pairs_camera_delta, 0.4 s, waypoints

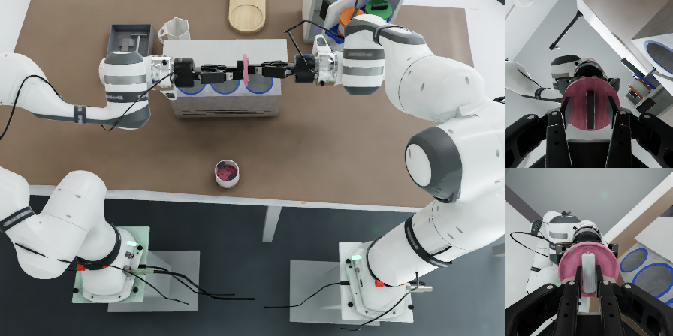R -2 -260 1014, -100 1 -2, -2 -39 92, 19. L -40 -250 1016, 100 -1 4, -4 -42 91, 48. Camera 1094, 1 -37 -93

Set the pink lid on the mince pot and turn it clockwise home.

R: rotation rx=-0.1 ry=+0.3 rz=-0.3 grip=-19 | L: position x=+6 y=-9 z=-1 rotation rx=-1.3 ry=+1.7 rz=-1.3 grip=-4
